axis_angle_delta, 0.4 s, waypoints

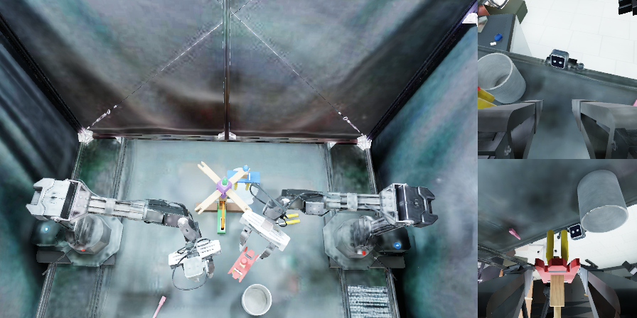R -85 -85 227, -54 39 -75, -58 -82 0, 43. L -148 53 190, -65 -23 -73, -28 96 -5, 31. Camera -253 -18 1228, 43 -3 -90, 1 -100 3

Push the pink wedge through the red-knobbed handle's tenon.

right position: 3.7 0.7 0.3; rotation: 0.05 0.07 1.00 10.2; gripper: 0.0
left position: -1.2 4.6 -4.1; rotation: 0.09 -0.10 -0.99 12.4; gripper: 3.1
